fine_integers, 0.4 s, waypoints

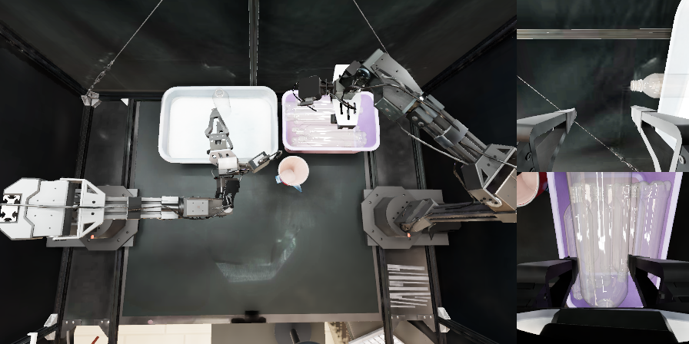R 277 -222 231, 3 -1 -100, 100 -1 3, 49. L 239 86 272, 100 4 0, 0 0 -100, 66. Camera -2 0 857, 18 -3 -98, 0 -100 3
27727,-22230,23126,22170,21864,228,4946,23870,8569,27239,-12293,11763,-11764,6571

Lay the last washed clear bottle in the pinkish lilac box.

29642,-27554,16463,22454,21929,-179,2546,24009,10341,27259,-12263,11764,-11645,6682
